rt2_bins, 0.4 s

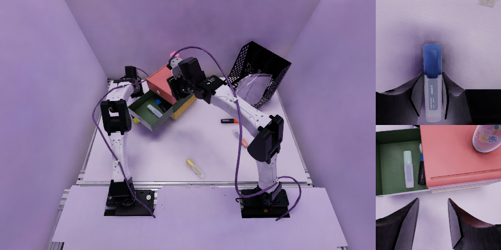R 414 86 271, 62 57 -53, 67 -74 0, 42. L 609 352 24, 59 13 -80, 21 -98 0, 25. Camera -127 20 854, 52 2 -85, 0 -100 -2

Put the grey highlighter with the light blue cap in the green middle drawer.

0 128 128 128 128 128 128 123 128 128 136 128 127 129 255
